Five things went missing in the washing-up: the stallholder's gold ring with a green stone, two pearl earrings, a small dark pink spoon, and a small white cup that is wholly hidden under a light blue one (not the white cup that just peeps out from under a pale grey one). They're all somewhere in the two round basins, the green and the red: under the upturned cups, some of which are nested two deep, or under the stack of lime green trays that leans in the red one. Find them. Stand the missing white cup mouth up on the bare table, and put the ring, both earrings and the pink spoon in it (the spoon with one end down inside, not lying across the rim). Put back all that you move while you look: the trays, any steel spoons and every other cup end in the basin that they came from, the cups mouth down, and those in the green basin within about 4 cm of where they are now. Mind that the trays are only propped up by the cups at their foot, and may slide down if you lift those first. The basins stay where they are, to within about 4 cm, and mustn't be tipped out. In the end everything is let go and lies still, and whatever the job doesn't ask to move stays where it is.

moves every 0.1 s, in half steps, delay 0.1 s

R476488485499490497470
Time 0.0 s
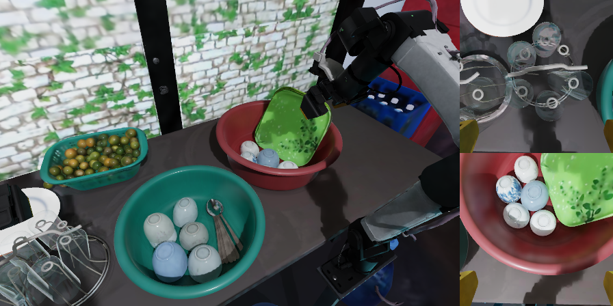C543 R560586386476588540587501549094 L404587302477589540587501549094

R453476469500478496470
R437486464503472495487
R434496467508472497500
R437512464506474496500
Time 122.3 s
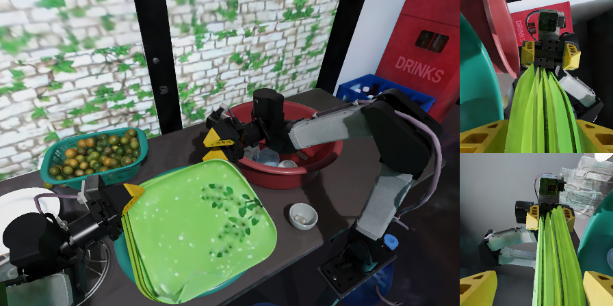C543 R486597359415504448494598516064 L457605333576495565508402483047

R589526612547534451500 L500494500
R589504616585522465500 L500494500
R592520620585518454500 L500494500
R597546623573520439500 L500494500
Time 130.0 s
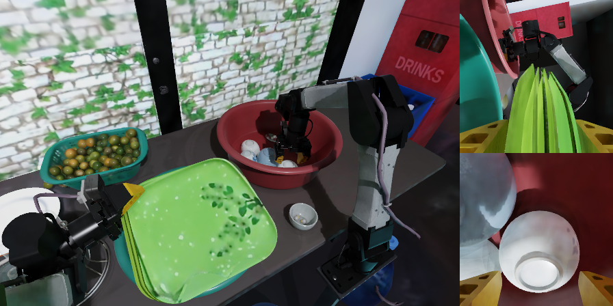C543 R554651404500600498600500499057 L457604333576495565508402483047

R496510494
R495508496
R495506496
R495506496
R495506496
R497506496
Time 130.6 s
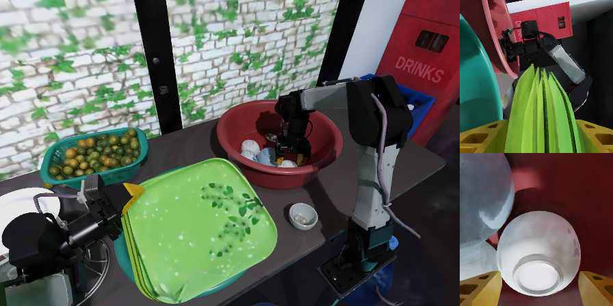C543 R554652404500600498600500499057 L457604333576495565508402483047

R497504496
R497502496
hold
hold
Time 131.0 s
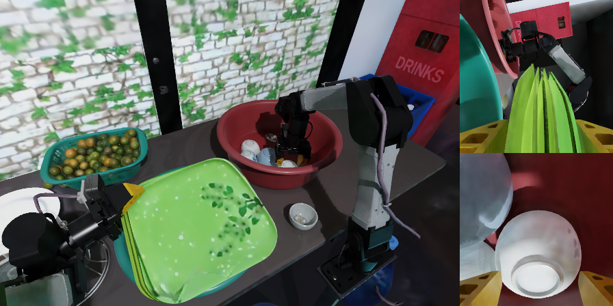C543 R554652403500600497600500498057 L457604333576495565508402483047

hold
hold
hold
R500500500501498498460
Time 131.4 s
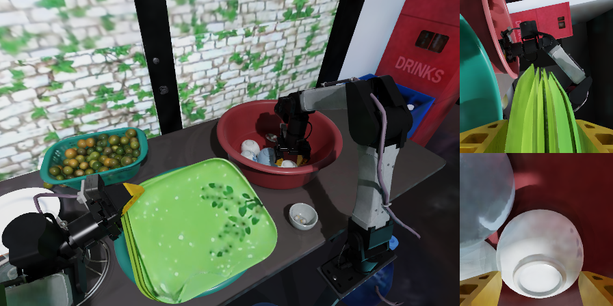C543 R553653403500600497600500499057 L457604333576495565508402483047

R500500500501498498460
R500500500500498500463
R501502498500498500464
R501502498500498500464
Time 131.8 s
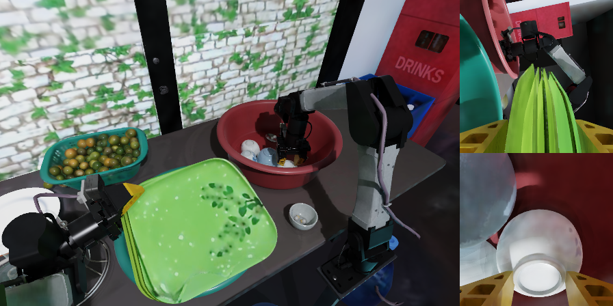C543 R553652403500600498600500499037 L457604333576495565508402483047

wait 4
R497482512504500502490
R491462524510500502490
R491432524510500502490
R491404524509500504490
R493374525511500505490
R494354523515500505490
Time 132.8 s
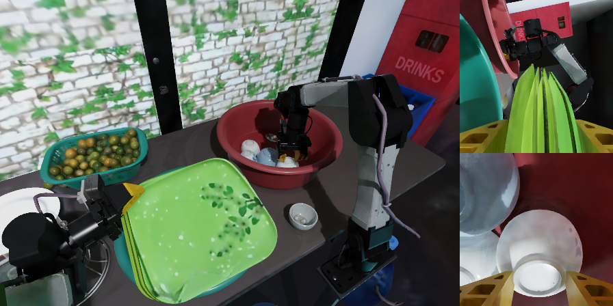C543 R553648403501600496600499499037 L457604333576495565508402483047

R490380513513520506490
R485412500508540506490
R483438485501558507490
R482446481498566508490
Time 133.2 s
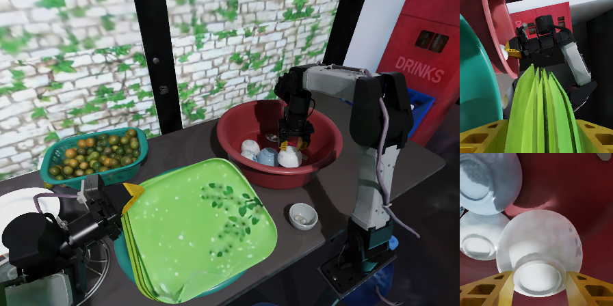C543 R553635403501600494600498494037 L457604333576495565508402483047

R481448480498572508490
R480446477498574508490
R483448490503554508490
R487450500509534509490
